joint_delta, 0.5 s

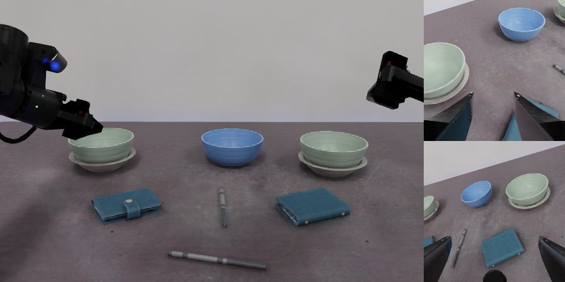R joints 5 25 31 -26 -13 18, 242 -243 214, 88 29 -36, 16 -92 -36, 89. L joints -2 78 43 3 29 20, 388 211 143, 72 -49 -48, -58 -82 -3, 38. Camera -319 -10 353, 95 2 -32, 2 -100 0

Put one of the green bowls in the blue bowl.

L486700689453493645500
